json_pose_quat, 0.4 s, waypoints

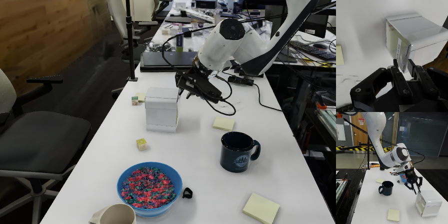R 628 -103 156, 35 -48 -80, 91 -2 41, 26. Camera 611 794 602, 8 -86 -51, -100 -9 0
{"arm": {"position": [0.628, -0.103, 0.156], "rotation": [0.311, 0.715, 0.626, -0.027], "gripper": 0.026}}

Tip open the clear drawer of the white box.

{"arm": {"position": [0.624, -0.129, 0.140], "rotation": [0.303, 0.718, 0.627, -0.022]}}
